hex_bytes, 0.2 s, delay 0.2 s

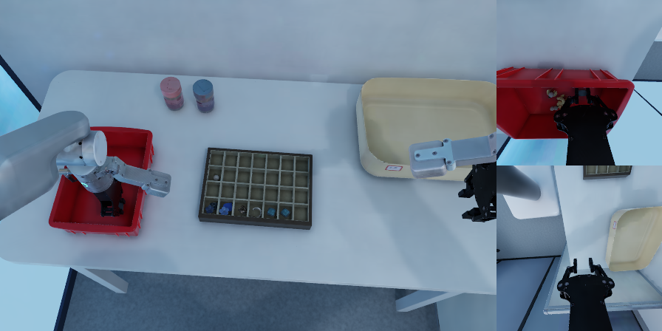R 353 593 231, 0 100 0, 7 0 100, 29. L -286 828 315, -1 100 -2, 0 -2 -100, 17. Camera 862, 0 89 45, 100 0 0

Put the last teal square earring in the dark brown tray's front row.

8008008008008008009357F88016A7800800800D0E
